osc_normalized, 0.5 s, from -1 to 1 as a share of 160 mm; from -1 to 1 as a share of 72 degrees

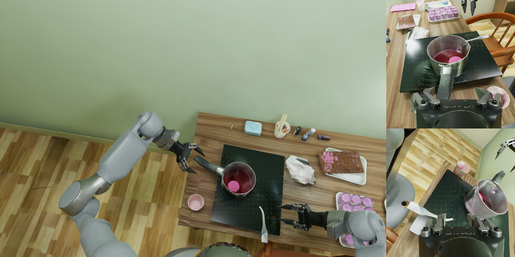R 272 -280 189, 21 70 -69, 85 21 48, 46. L 445 48 192, -18 -70 -70, -95 29 -5, 86. Camera 33 54 1288, 47 3 -88, 9 -100 1

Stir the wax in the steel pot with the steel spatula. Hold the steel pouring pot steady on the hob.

[-0.138, 0.056, -0.144, -0.153, -0.017, 0.229, 0.11, 0.172, -0.005, -0.051, 0.074, -0.003, -0.148, -0.69]
